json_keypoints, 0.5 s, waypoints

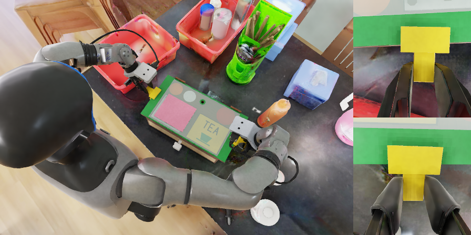R 247 -313 91, 3 30 -95, 99 -11 0, 20. L 285 51 94, -10 -53 -84, -99 17 1, 20. Camera -4 -202 809, 31 15 -94, 43 -90 -1
{"right": {"points": [242.9, -348.9, 205.2, 227.3, -310.4, 90.8, 266.8, -314.8, 90.9]}, "left": {"points": [297.2, 114.5, 195.8, 265.8, 54.6, 94.7, 305.0, 48.0, 94.3]}}

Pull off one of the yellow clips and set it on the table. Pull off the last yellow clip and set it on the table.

{"right": {"points": [235.3, -388.2, 212.0, 231.4, -355.5, 95.9, 255.9, -359.8, 96.5]}, "left": {"points": [300.0, 123.7, 195.1, 278.3, 63.9, 92.7, 301.4, 60.7, 92.4]}}
